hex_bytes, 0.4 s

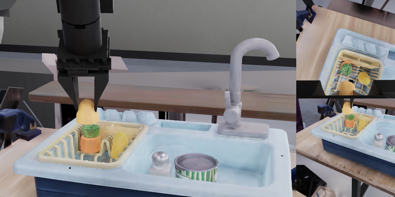R -100 208 689, -3 87 49, 100 1 5, 24. Camera 356, 0 28 96, 100 0 0

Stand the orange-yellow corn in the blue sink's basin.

7FE80980A800800800FFF
